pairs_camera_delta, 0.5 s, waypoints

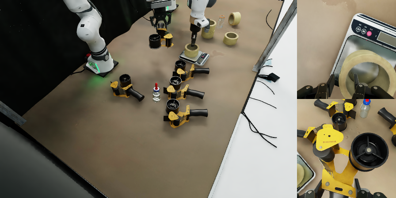R 88 -459 1116, 13 88 47, -98 17 -6, 59. L 336 -421 1267, 6 60 80, -21 79 -58, 41. Camera 867, -6 -60 -80

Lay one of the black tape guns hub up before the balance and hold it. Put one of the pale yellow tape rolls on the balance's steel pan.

R: position x=+62 y=-104 z=+111 rotation rx=-1.9 ry=-19.1 rz=-25.3 grip=-40 | L: position x=-2 y=-20 z=-27 rotation rx=-0.2 ry=+0.6 rz=-0.3 grip=-1
